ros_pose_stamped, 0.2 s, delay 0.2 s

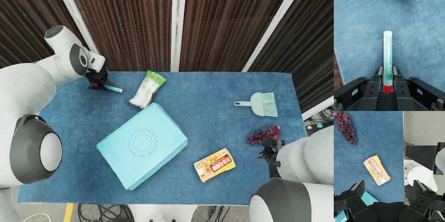R 318 -247 310, -3 1 -100, -100 -2 3, 85. L 685 319 28, -5 -25 -97, -98 20 0, 15. Camera 256 -8 868, 36 4 -93, 9 -100 -1
right_pose: {position: {x: 0.3180, y: -0.2473, z: 0.3096}, orientation: {x: 0.713, y: -0.701, z: -0.011, w: 0.007}}
right_gripper: {position: 0.0849}
left_pose: {position: {x: 0.6851, y: 0.3187, z: 0.0280}, orientation: {x: 0.627, y: -0.768, z: 0.081, w: 0.101}}
left_gripper: {position: 0.0147}

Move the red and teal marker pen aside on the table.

left_pose: {position: {x: 0.5834, y: 0.3545, z: 0.0734}, orientation: {x: 0.632, y: -0.764, z: 0.084, w: 0.101}}
left_gripper: {position: 0.0000}
